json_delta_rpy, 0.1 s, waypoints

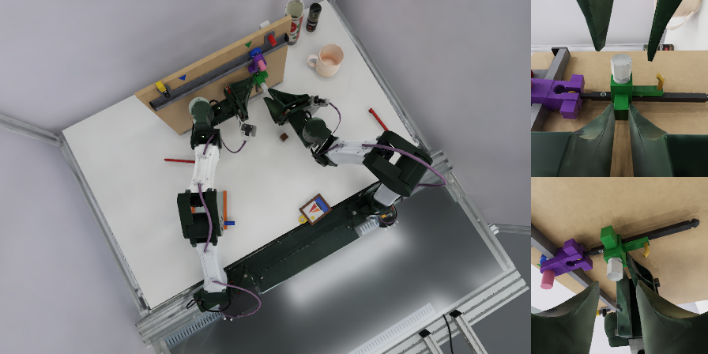R 457 -133 173, 100 4 -1, -3 36 -93, 39. L 517 -96 179, -1 -100 0, 0 0 -100, 14. Camera 166 55 958, 10 -6 -99, -49 -87 1

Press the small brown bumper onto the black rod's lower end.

{"right": {"position": {"x": -23.1, "y": 1.4, "z": -2.1}, "rotation": {"roll": 0.1, "pitch": -0.3, "yaw": -0.3}, "grip": 0.54}, "left": {"position": {"x": 1.4, "y": 1.8, "z": 0.6}, "rotation": {"roll": 0.0, "pitch": 0.2, "yaw": 0.3}, "grip": 0.00}}
